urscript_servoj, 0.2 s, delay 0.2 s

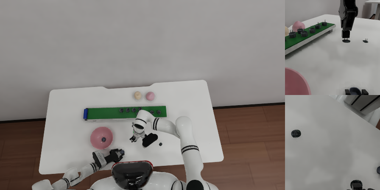R joints 75 105 -148 -63 83 67 213, 289 -4 87, -8 13 -99, -54 83 15, 1. L joints -4 -94 160 60 -9 34 -16, 221 99 16, 40 -75 -53, -88 -47 0, 26. Camera 65 -43 1296, 40 -2 -92, -8 -100 -1
servoj([1.3070, 1.8300, -2.5794, -1.1017, 1.4457, 1.1716, 3.7205]) # right
rq_move(252) # right
servoj([-0.0726, -1.6353, 2.7892, 1.0403, -0.1574, 0.6002, -0.2730]) # left
rq_move(143) # left

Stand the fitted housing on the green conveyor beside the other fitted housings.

servoj([1.3781, 1.9355, -2.5387, -1.0848, 1.3952, 1.1986, 3.9014]) # right
rq_move(255) # right
servoj([-0.0586, -1.5675, 2.7788, 1.1827, -0.1631, 0.5253, -0.2768]) # left
rq_move(184) # left
